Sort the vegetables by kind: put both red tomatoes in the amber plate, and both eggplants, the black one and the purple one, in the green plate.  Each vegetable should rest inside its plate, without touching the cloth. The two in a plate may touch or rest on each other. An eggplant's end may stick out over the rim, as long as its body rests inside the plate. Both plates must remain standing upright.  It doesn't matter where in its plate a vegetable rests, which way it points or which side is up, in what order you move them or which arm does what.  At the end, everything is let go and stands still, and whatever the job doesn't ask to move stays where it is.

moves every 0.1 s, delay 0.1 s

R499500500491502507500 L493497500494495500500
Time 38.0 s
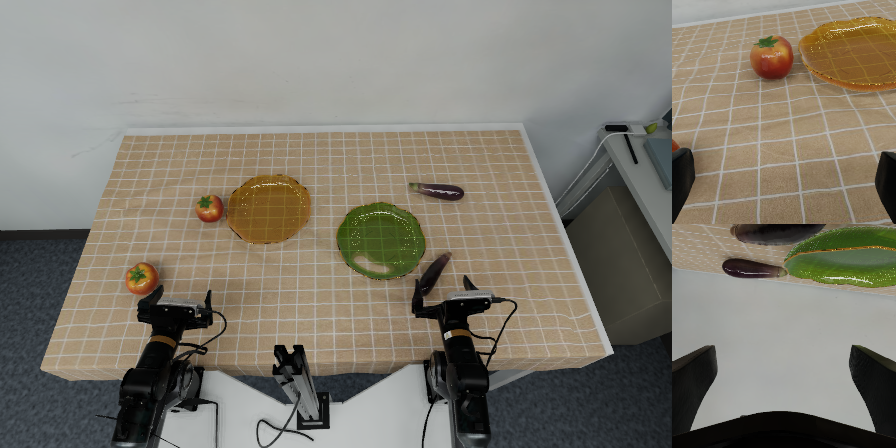C558 R561702340500527596401512497102 L414707334502538592599512493103

R498500500483503513500 L486494501489490499500
R499499501477506518500 L478489503484485498500
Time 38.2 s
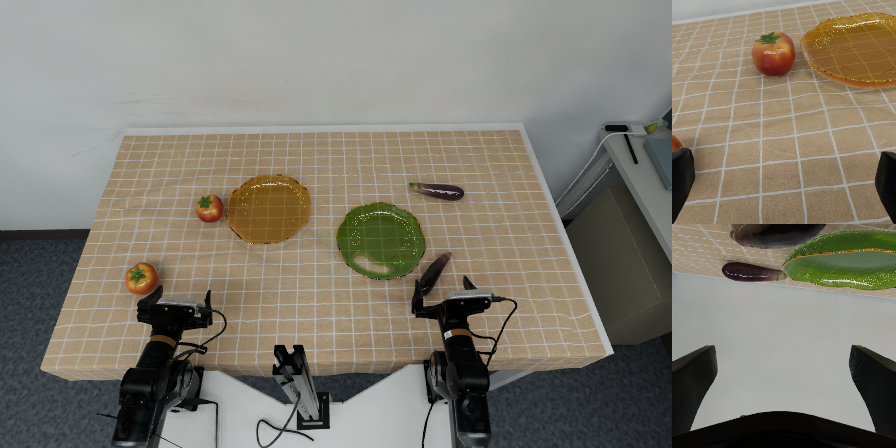C558 R561703339500537593400505498102 L411707334496546589599512499103

R499499502475508520500 L476485504481483496500
R501501504474511519495 L473486507480481494500
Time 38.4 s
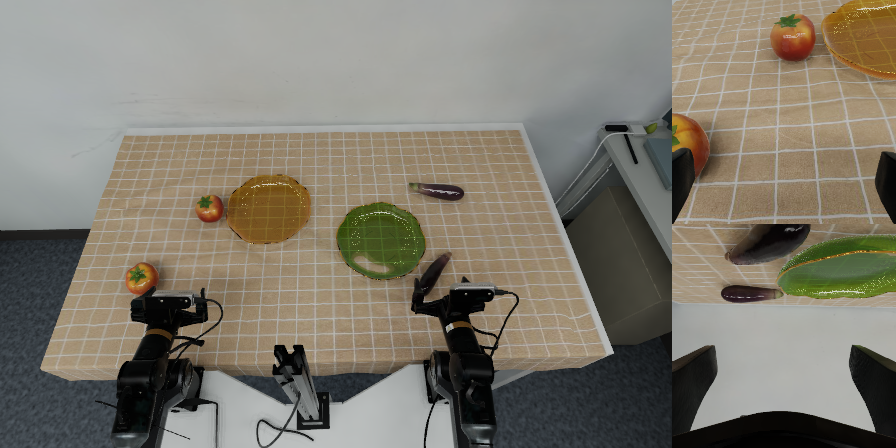C558 R561702340499547589400497501102 L408705334490552585599511505103

R501502506473512519495 L472488509480480493500
R502503508473514517492 L469492511480480492500
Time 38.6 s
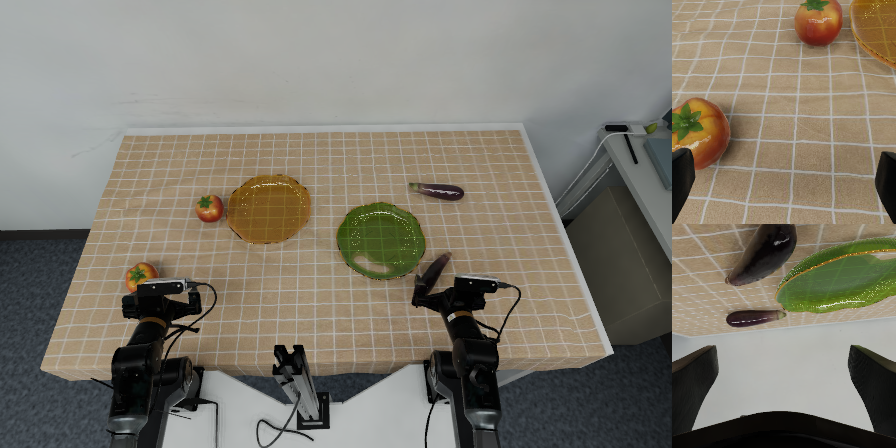C558 R561703340499559580401487508098 L404704335483563576599508515103

R503505509473516515495 L467495512480480491500
R505508511473518512491 L463500514480480490500
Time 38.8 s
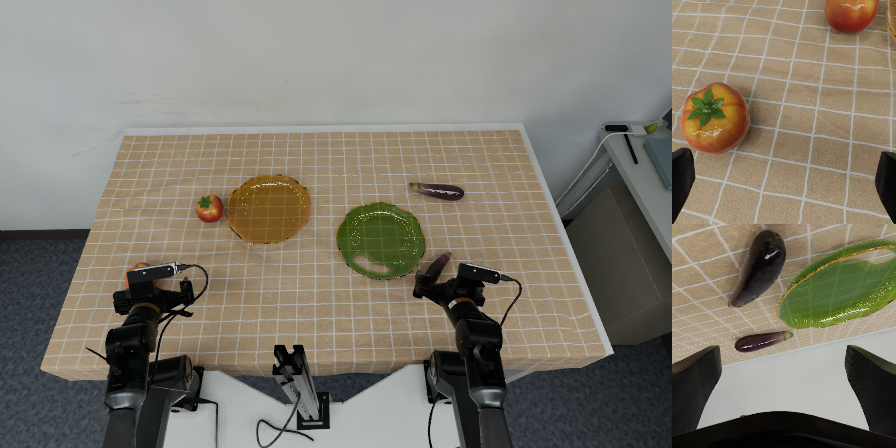C558 R560703341498571571404478519093 L398703337477572566596507526103

R508510513473519509493 L463504516481481489500
R508515516473520508486 L460513517483482488500
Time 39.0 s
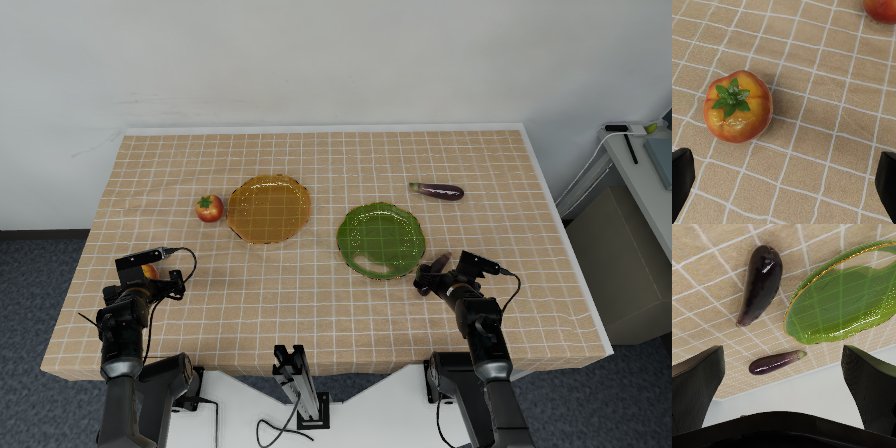C558 R561705343500581559408476532087 L392704339475580555593505535103

R508520518474521506489 L458520518484482488500
R508530519477518504479 L466527517489487490500
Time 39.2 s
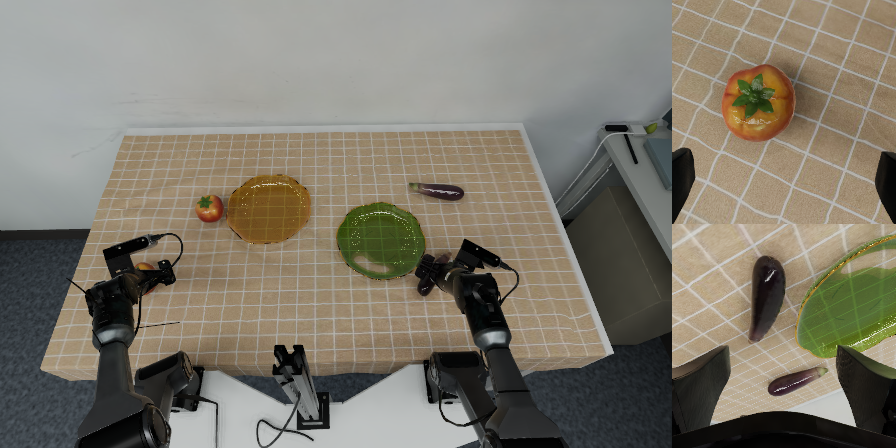C558 R562709347503590543415479549072 L384708342477588541589502546103

R508538519481515502484 L474530516493491493500
R506536514488509500490 L484526514498495496500
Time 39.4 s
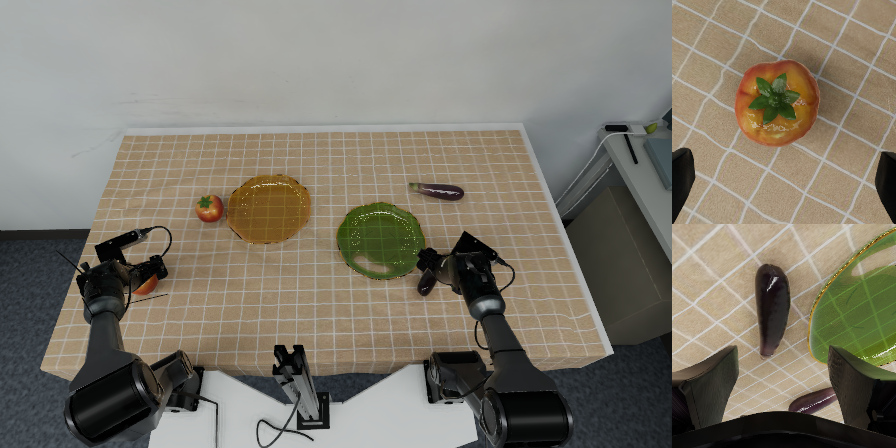C558 R563714348504594534419483556061 L381713342479591536587501550103

R505529512495505499500 L489518514
R504516509 L494509510
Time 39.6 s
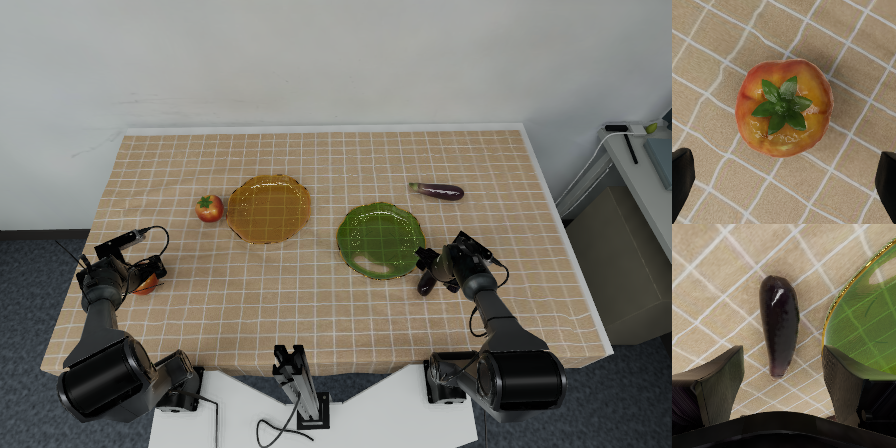C558 R563720351505596529422486561059 L379717345479591535586500551103

R503510504 L497505505
R502505501 L499503502
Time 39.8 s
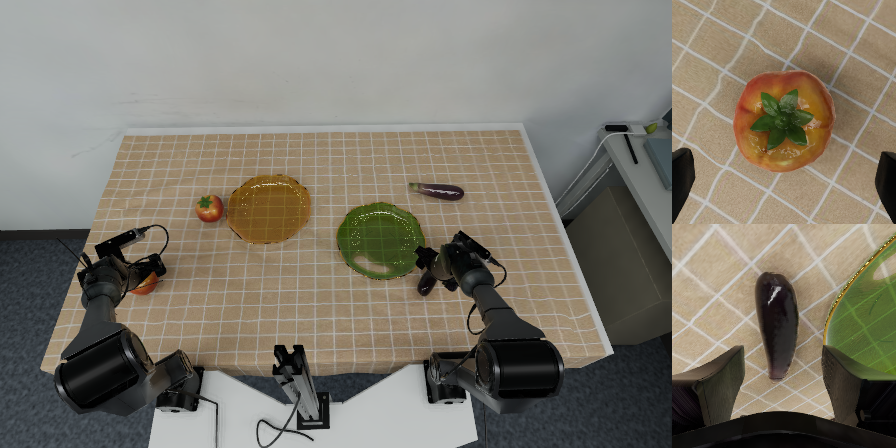C558 R563721351505595529422486561059 L378717346479591536586500551103

R502504500 L499502501
R502504499 L499502501
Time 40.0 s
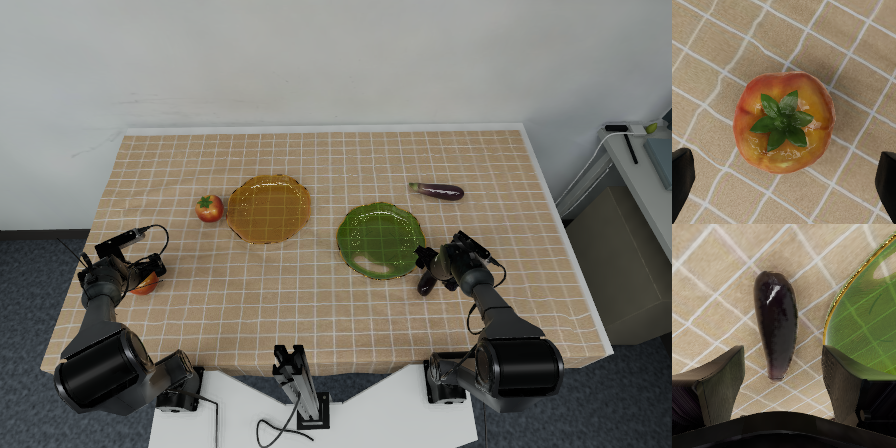C558 R563721351505595529422486561059 L378717346479591536586500551103

R502504499 L499502501
R502503499 L500502501
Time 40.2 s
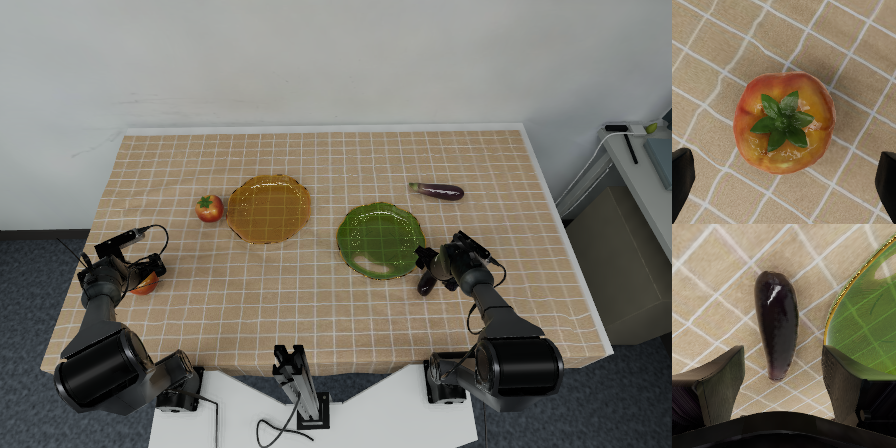C558 R564721351506596529422487561059 L378717346479591536586499551103

R501502500
hold
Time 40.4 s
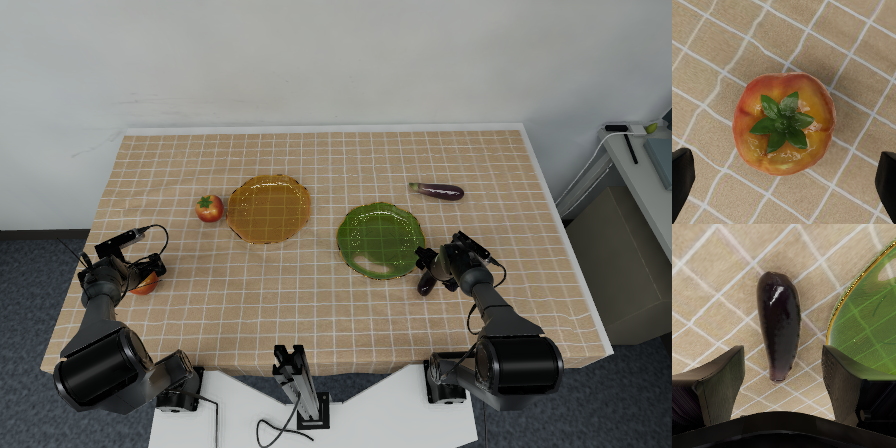C558 R564722351506596528421487560059 L378718346479591536586499552103

hold
hold
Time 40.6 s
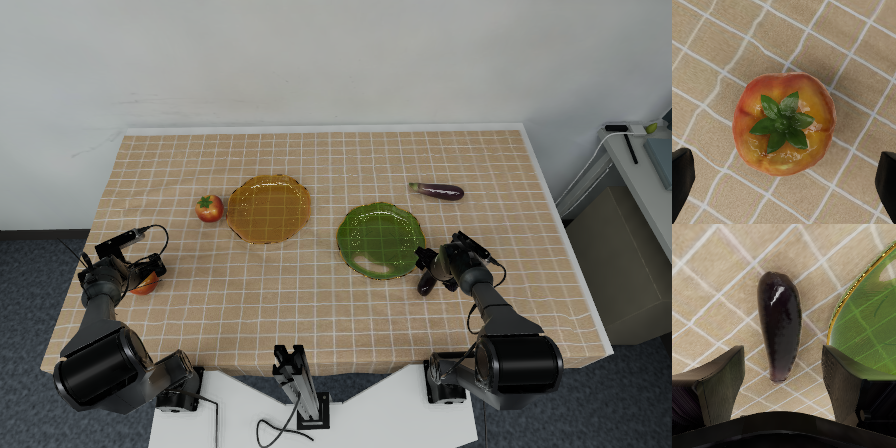C558 R564722351506596528421487560059 L378718346479591536586499552103

hold
R501507502 L497507503
R501514504 L495513506
R502524507 L492524510
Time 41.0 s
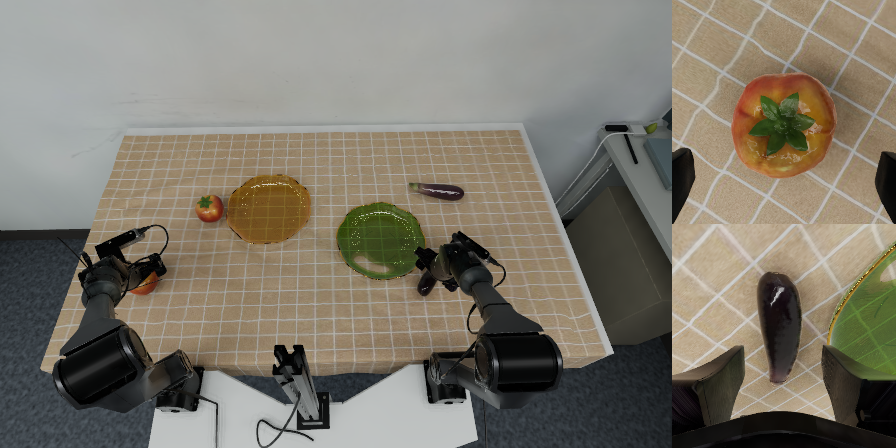C558 R564724352506596528421488560059 L377720347479591536586499552103

R503530509 L490530513
R503530510 L490531513
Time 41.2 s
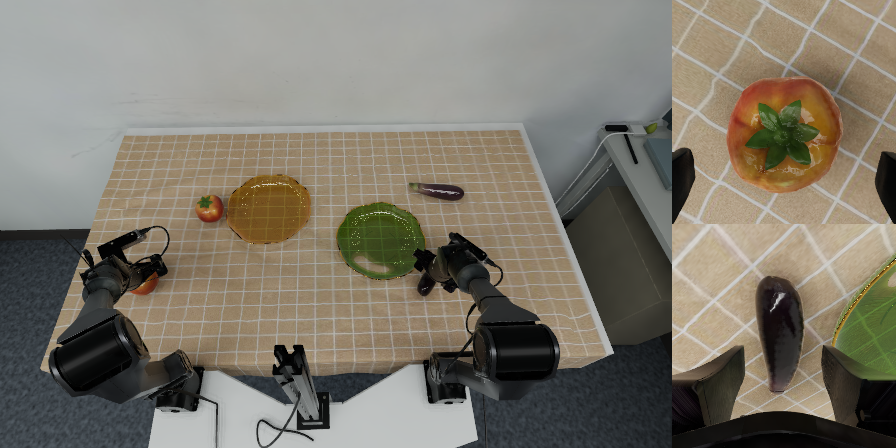C558 R564729353506596527421488560059 L376725348480591535586499552103

R503528510 L491528513
R502519508 L493519510
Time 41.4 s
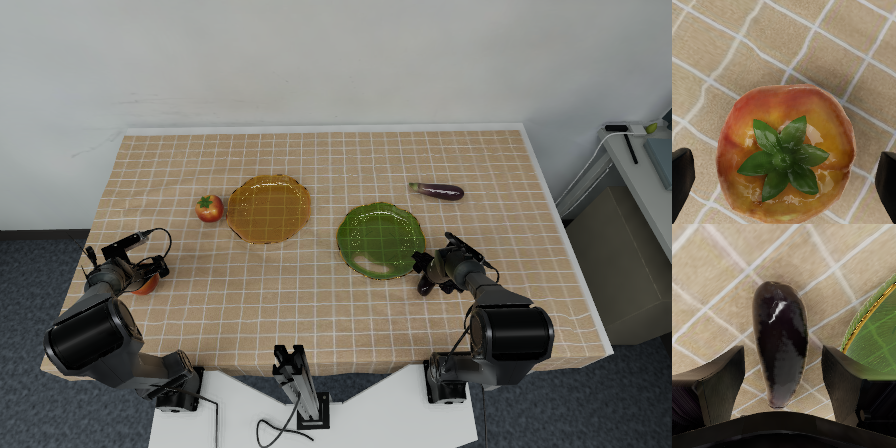C558 R564735354506596528421488560059 L374731351480591536586499552103

R502513506 L495513507
R502506504501500501460 L498506504500500501460
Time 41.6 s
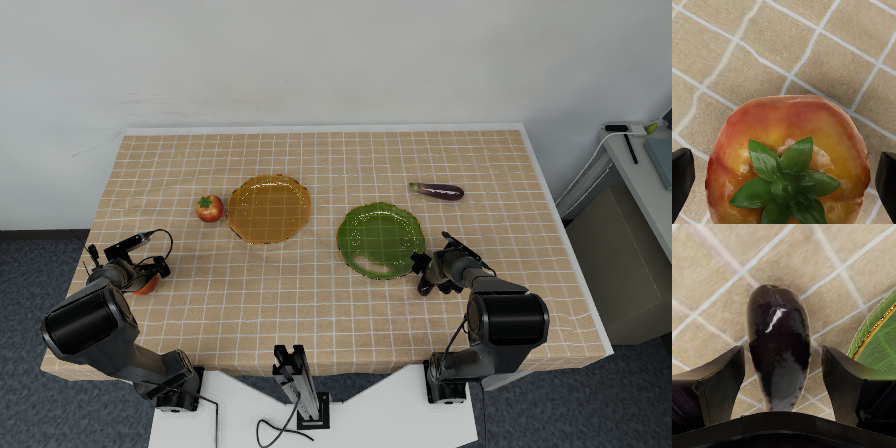C558 R564736355506596528421488560059 L374733352479591536585499552103

R502502501501500501460 L499502502500500501460
R501500500501500500460 L500500500500500500460
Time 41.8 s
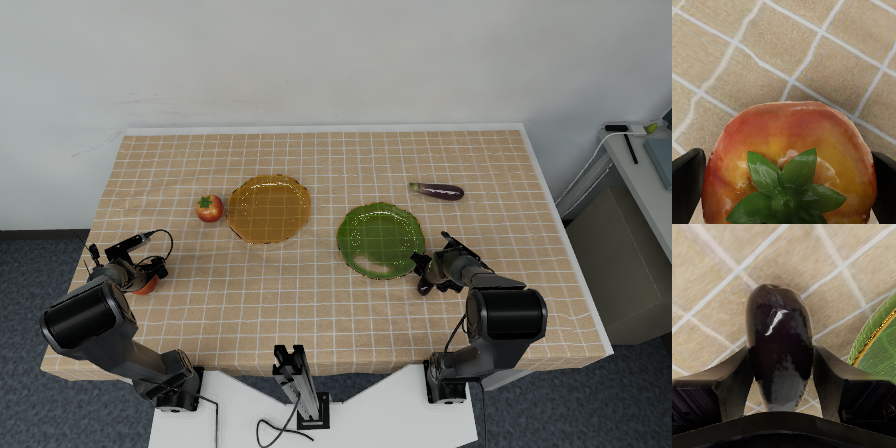C558 R565737356506596529420487559037 L373733352479591536585499553077

R500500499500501500464 L500500500500501501460
R500500499500502501465 L500500500500501501460
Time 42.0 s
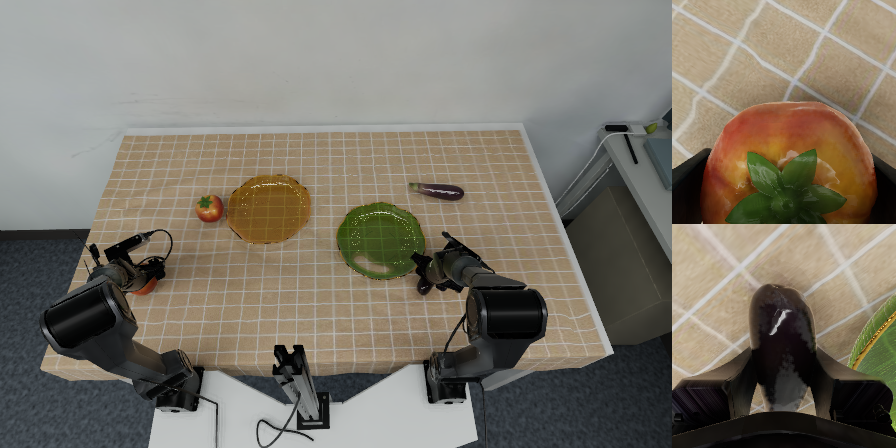C558 R565737356506596529421487559037 L373733352479591536585499552077

R500500500500501501465 L501500500500500500460
R500493499 L500492500
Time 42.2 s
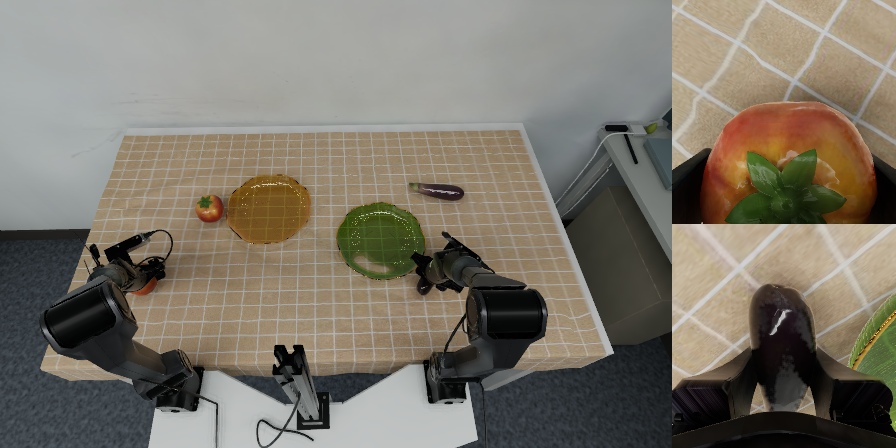C558 R565737356506596529421487560037 L373733352479591536585499553077

R500485499 L500485500
R500472500 L501472501
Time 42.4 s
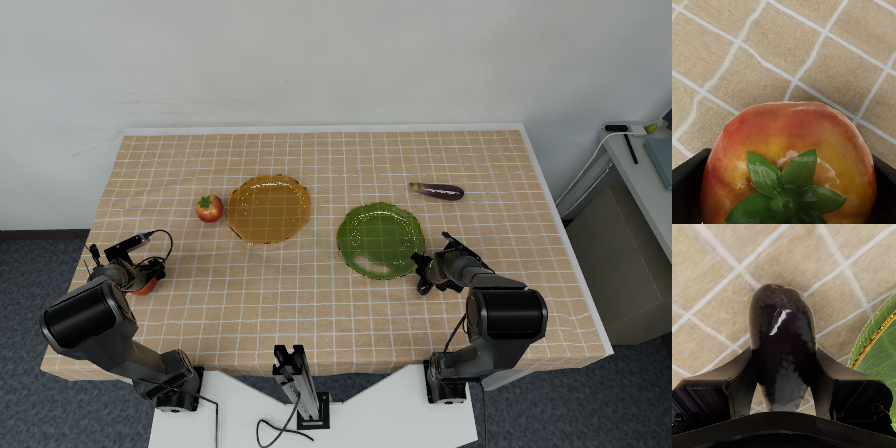C558 R565735355506596529421487560037 L374732351479591535585499553077

R500462503 L501460503
R497459506 L502457505
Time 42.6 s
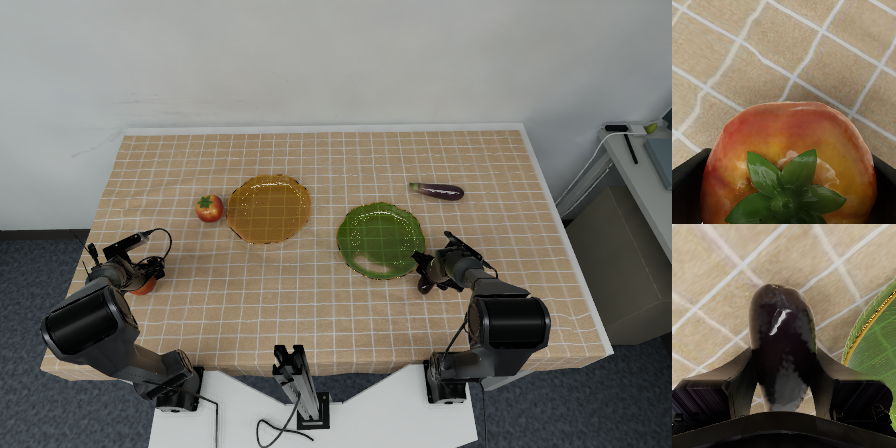C558 R565731355506596528421487560037 L374728351479591535585499553077

R495462506 L505460506
R495474505 L505473505
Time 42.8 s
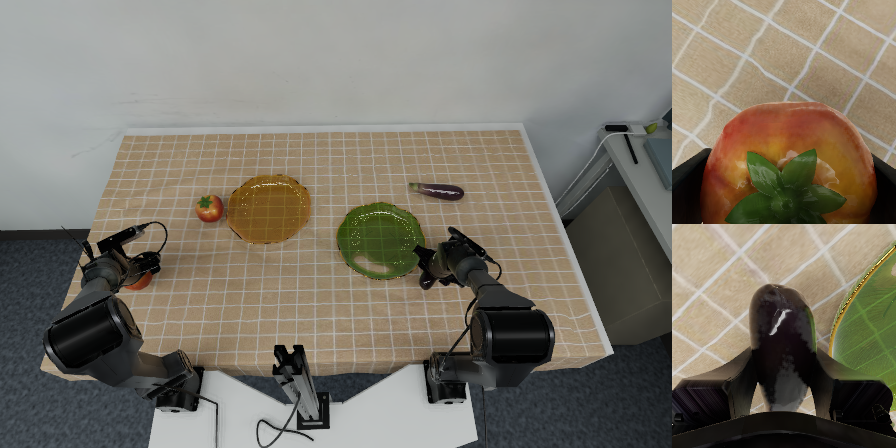C558 R564725356506596528421487560037 L374722352479591535585499553077

R496485503 L503483503
R498492501 L501490502
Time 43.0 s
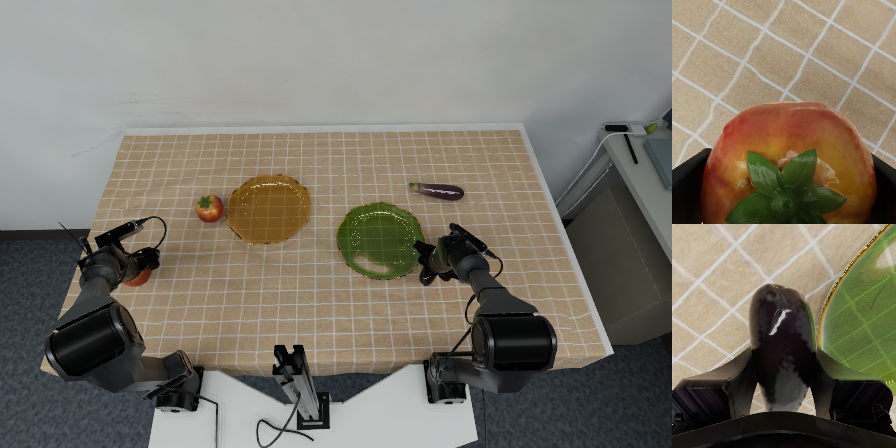C558 R564723356506596528421488560037 L375720352479592534585499553077

R498494502 L501492502
R498494502 L501492503
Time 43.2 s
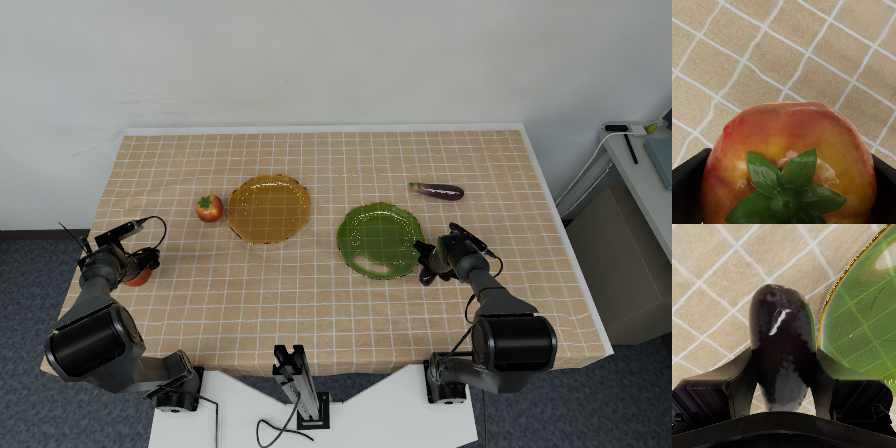C558 R564723356506596528421488560037 L375720352479592534585499553077

R498494502 L500492503
R499495502 L500493503
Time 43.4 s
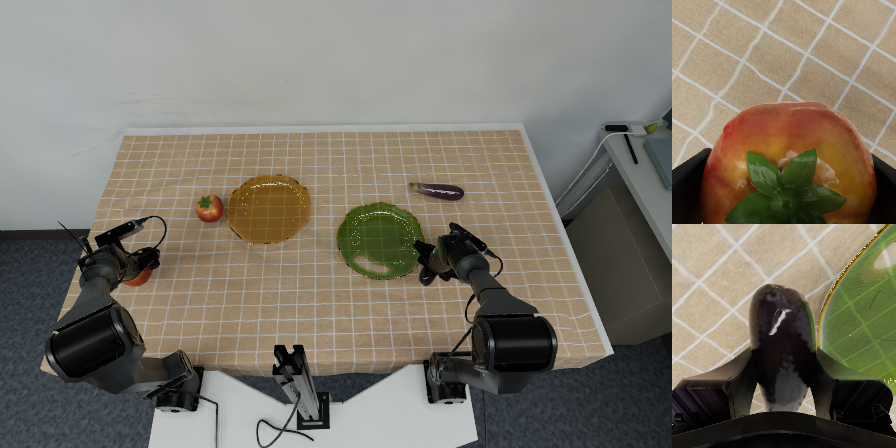C558 R563722356506596528421487560037 L375719353479591535585499553077

R499497502 L500496502
L500498501
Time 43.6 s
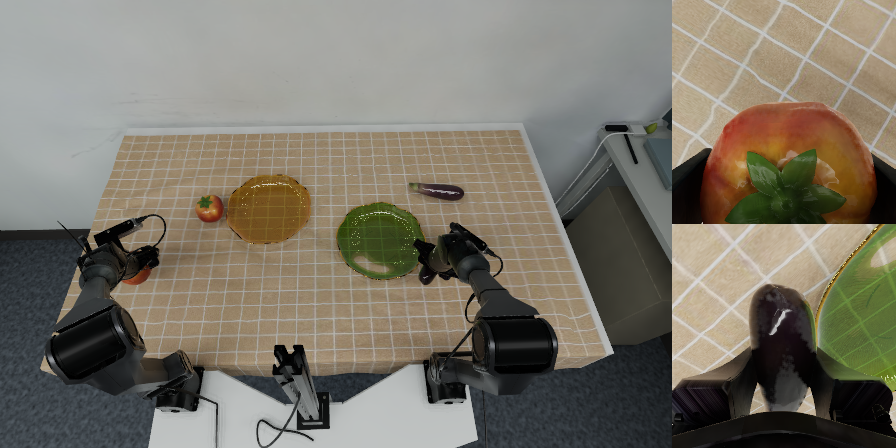C558 R563722357506596528421487560036 L375718353479591535585499553077

hold
hold
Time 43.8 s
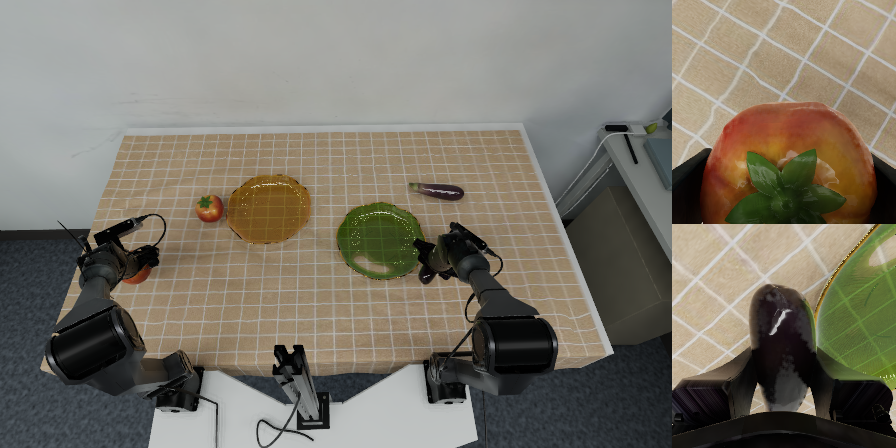C558 R563722357506596529421487560036 L375718353479591535585499553077

hold
R498499502 L502491501
R495498503 L504482503
R491498506499500499490 L517474513
